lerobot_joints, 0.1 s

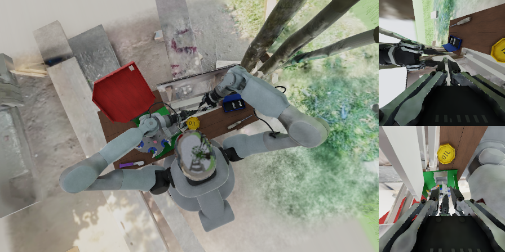R joints -51 -54 31 121 -92 1 67, 280 -141 690, -5 54 -84, -100 -9 0, 25. L joints 88 48 -69 -135 -21 -18 -4, 274 -112 696, 7 -90 -42, -4 42 -91, 9. Camera 51 23 1626, 17 -7 -98, -37 -93 0
{"right_j1.pos": -51.3, "right_j2.pos": -54.5, "right_j3.pos": 30.9, "right_j4.pos": 120.7, "right_j5.pos": -91.9, "right_j6.pos": 1.0, "right_j7.pos": 67.1, "right_grip.pos": 27, "left_j1.pos": 87.7, "left_j2.pos": 48.3, "left_j3.pos": -69.5, "left_j4.pos": -135.4, "left_j5.pos": -21.4, "left_j6.pos": -17.6, "left_j7.pos": -4.2, "left_grip.pos": 10}

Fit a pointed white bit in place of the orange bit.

{"right_j1.pos": -50.7, "right_j2.pos": -54.4, "right_j3.pos": 30.7, "right_j4.pos": 119.9, "right_j5.pos": -91.9, "right_j6.pos": 1.1, "right_j7.pos": 68.5, "right_grip.pos": 28, "left_j1.pos": 87.8, "left_j2.pos": 48.3, "left_j3.pos": -69.5, "left_j4.pos": -135.4, "left_j5.pos": -21.4, "left_j6.pos": -17.6, "left_j7.pos": -4.2, "left_grip.pos": 0}
